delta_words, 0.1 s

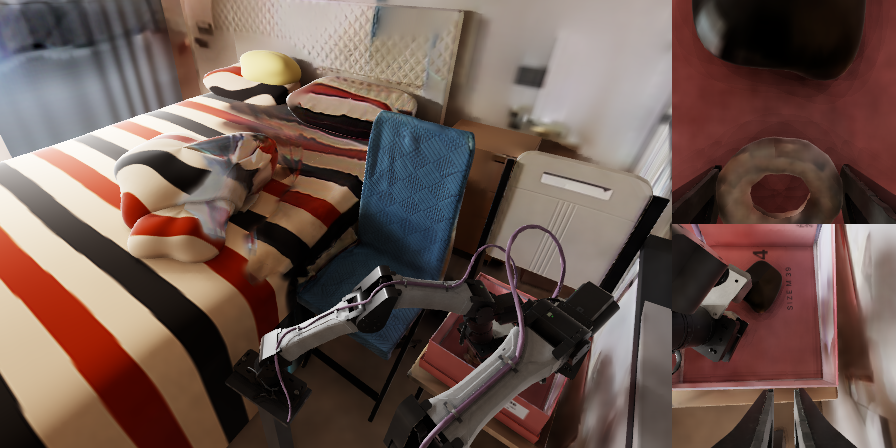R 405 609 401, 39 80 45, 75 1 -66, 10. L 392 852 554, 29 95 9, 30 0 -95, 60. Camera 911, 0 60 80, 100 0 0

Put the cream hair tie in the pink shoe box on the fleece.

R right 0 tipaway 0 close 1 L right 5 down 8 away 2 cw 1 tipright 1 close 5
